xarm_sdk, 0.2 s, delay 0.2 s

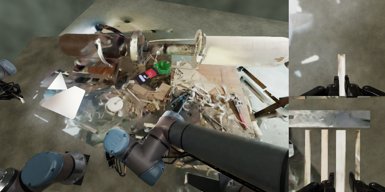R 116 100 346, 0 -1 -100, -100 1 0, 31. L 341 923 338, -1 0 -100, -81 58 0, 13. Camera 69 -20 1053, 45 13 -88, 14 -99 -8
right.set_servo_cartesian([115.7, 99.7, 346.4, 180.0, -0.3, -90.6])
right.set_gripper_position(299)
left.set_servo_cartesian([341.0, 923.3, 338.1, 179.8, -0.4, -125.6])
left.set_gripper_position(121)

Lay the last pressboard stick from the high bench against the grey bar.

right.set_servo_cartesian([116.6, 100.8, 351.5, 180.1, -0.2, -90.6])
left.set_servo_cartesian([343.2, 923.6, 345.2, 179.8, -0.1, -125.6])
left.set_gripper_position(1)
